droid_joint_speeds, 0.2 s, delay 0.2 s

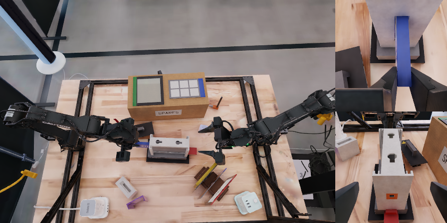R joints 21 56 33 -4 23 12, -52 -133 196, 8 90 -43, 100 -8 1, 79. L joints -7 71 44 -28 -1 -1, -31 145 122, -4 -57 -82, -100 8 0, 12. Camera -291 9 1034, 41 -1 -91, -3 -100 -1

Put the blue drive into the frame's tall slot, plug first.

[0.00, 0.00, 0.00, 0.00, 0.00, 0.00, 0.00, 0.00, 0.33, 0.22, 0.15, -0.01, -0.01, 1.00]
